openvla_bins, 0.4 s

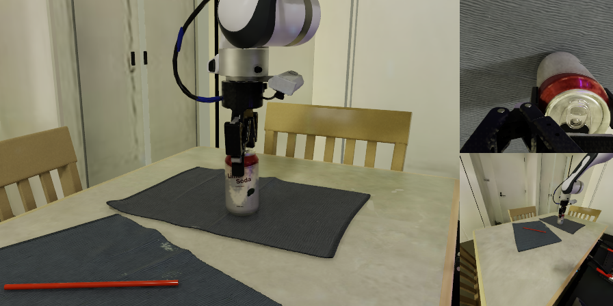R 24 28 831, 1 97 23, -29 23 -93, 63. Camera 326, 0 -97 -25

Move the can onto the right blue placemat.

128 128 128 128 128 128 66
